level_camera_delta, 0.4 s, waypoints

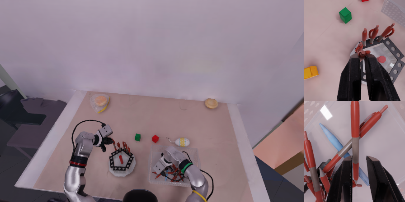R 84 948 359, -11 99 -6, -66 -3 75, 18. L -208 787 440, 55 75 37, 56 -1 -83, 7. Camera 991, 1 73 69, 100 -1 0

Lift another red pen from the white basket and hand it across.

R502519500501500499499 L503508500501502498493
